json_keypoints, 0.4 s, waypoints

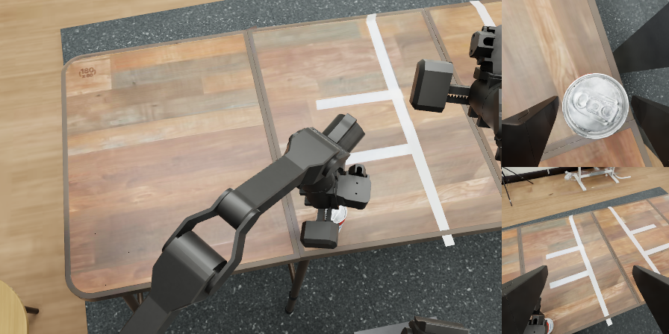R 326 -370 414, 71 -27 -65, -34 -94 2, 86. L 296 -204 75, -12 -28 -95, -94 35 2, 72. Camera -40 11 989, 45 -8 -89, -18 -98 0
{"right": {"points": [240.5, -337.6, 491.7, 343.6, -320.4, 412.4, 307.7, -419.9, 414.9]}, "left": {"points": [310.5, -171.3, 189.8, 252.8, -188.4, 76.1, 339.4, -220.5, 74.5]}}

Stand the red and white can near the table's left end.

{"right": {"points": [240.8, -336.9, 491.7, 344.0, -320.4, 412.5, 307.3, -419.8, 414.8]}, "left": {"points": [310.5, -171.3, 185.7, 272.4, -195.7, 71.8, 319.8, -213.2, 70.9]}}
